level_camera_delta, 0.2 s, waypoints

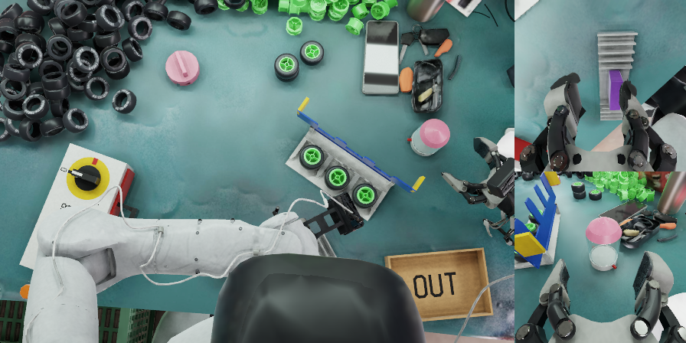R 392 1217 239, -70 17 69, 70 0 72, 88. L 85 1209 68, 16 98 9, 46 0 -89, 46. Camera 1299, 0 99 17, 100 0 0

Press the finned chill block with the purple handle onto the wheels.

R500500500500500500501 L493500487500500501501
